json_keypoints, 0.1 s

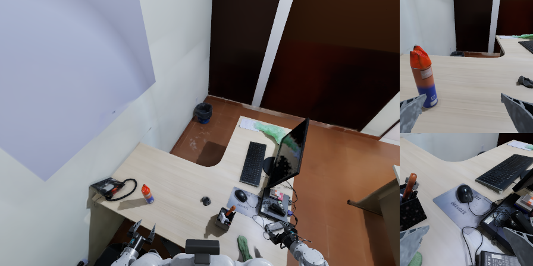R 254 -400 218, 77 30 -56, 37 -93 1, 82. L 248 309 201, 93 -23 -28, -24 -97 -1, 83. Camera -58 8 1298, 68 2 -73, 3 -100 0
{"right": {"points": [161.2, -436.2, 285.0, 235.3, -352.5, 217.8, 272.9, -447.5, 218.6]}, "left": {"points": [136.3, 336.2, 235.1, 235.7, 258.8, 201.1, 260.5, 358.3, 201.9]}}

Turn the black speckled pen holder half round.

{"left": {"points": [149.1, 330.2, 240.3, 251.5, 272.5, 201.0, 266.9, 332.8, 201.8]}}
